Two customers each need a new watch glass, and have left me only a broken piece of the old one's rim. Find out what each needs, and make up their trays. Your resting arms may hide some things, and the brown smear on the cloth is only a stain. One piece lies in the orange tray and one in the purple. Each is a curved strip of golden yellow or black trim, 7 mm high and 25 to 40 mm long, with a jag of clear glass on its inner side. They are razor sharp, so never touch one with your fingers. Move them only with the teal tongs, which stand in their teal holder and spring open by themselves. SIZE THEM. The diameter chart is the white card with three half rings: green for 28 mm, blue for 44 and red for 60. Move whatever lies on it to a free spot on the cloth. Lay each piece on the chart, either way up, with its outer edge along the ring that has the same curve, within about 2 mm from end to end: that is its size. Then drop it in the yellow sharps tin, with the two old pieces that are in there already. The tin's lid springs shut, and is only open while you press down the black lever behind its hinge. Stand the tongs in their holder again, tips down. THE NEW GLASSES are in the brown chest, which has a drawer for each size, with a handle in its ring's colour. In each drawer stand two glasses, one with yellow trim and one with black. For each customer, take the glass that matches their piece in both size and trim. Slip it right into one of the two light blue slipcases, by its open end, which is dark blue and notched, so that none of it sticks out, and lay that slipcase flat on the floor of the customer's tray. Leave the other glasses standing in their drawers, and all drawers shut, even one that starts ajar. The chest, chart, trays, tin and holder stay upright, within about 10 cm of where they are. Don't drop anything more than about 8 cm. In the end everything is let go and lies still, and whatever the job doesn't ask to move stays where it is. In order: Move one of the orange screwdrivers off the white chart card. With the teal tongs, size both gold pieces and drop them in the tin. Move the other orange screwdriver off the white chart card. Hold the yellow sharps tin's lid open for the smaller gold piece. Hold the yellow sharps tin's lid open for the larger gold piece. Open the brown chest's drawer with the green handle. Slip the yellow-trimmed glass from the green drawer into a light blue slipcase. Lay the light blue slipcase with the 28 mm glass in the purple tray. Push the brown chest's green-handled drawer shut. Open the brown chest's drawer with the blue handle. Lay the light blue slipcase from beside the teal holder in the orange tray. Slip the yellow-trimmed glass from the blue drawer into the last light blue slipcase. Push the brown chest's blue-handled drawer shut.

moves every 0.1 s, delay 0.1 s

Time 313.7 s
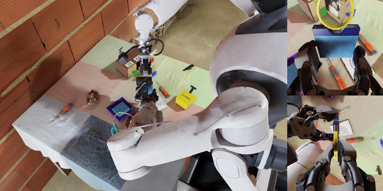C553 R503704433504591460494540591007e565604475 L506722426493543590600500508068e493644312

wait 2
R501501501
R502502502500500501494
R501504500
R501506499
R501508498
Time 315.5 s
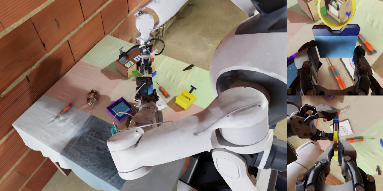C553 R504704433504591460494540591007e565604476 L506723426493544590600500508068e493644312

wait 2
R501501500
R501503500
R501505499
R501507498
R501508497
R501509497
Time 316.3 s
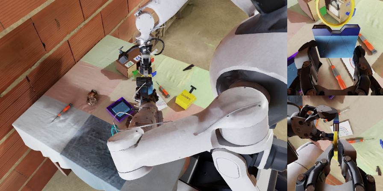C553 R504705432503591459494541591007e565604476 L506723426493544590600500508068e493644312

R501509498
R501507499
R500500500 L500498502
R500500500 L500497503
L500497503
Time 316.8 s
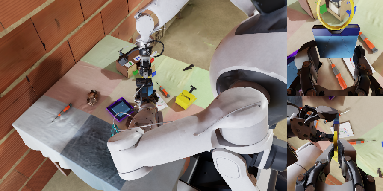C553 R504706432504591459493541591007e565605475 L505723425492544589600500509068e493644312

L500498502
R500496502 L501498502
R500490505 L501498502
R500492504
R500496502 L500503498
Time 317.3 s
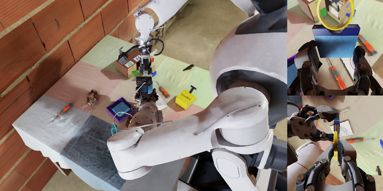C553 R504704433504591460494540591007e565604476 L505722427492543590600500508068e493644312

L500504497
L500504497
L500503497
L500502498
L499501499
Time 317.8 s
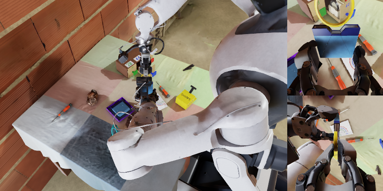C553 R504704433504591460494540591007e565604476 L506722426493543590600500508068e493644312

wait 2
R500502500
R501505500
R501505500
R502504500
R501503501
R501502501
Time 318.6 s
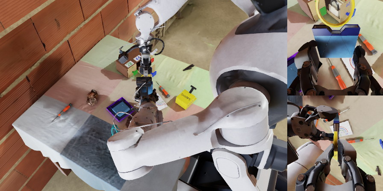C553 R504705433504591460494541591007e565604476 L506722426493544590600500508068e493644312

R501502501
R501502501
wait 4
R500503499
R500505498
R500506497
R500506497
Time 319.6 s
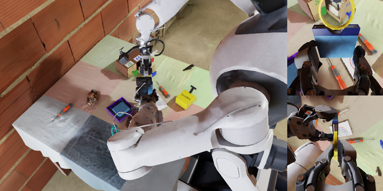C553 R504706433503591459494541591007e565605476 L505723426492544590600500508068e493644312

R500507497
R500507497
R500507497
R500507497
R500507497
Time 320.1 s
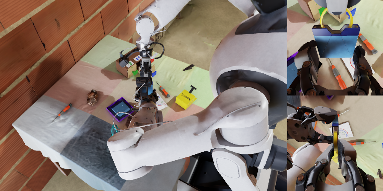C553 R504710431504591459494541591007e564607475 L505723426492544590600500508068e493644312

R500507497
R500504498
hold
hold
hold
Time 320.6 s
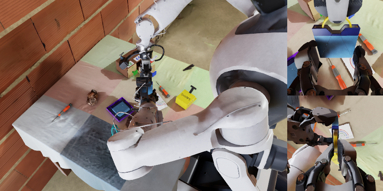C553 R504711431504591460494541591007e563608475 L505723426492544590600500509068e493644312

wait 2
R500500500499500500540
R500500500499500500540
R501500500500500500532
R501499500500500500512
hold
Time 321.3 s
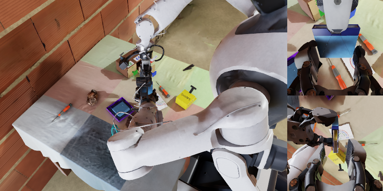C553 R504712430504591459494541591045e563608475 L505723426492544590600500509068e493644312

hold
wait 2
R499493513
R498487525
R499497533503505502500 L503503489493503501490
R503510531505509503500 L506506478486506502490
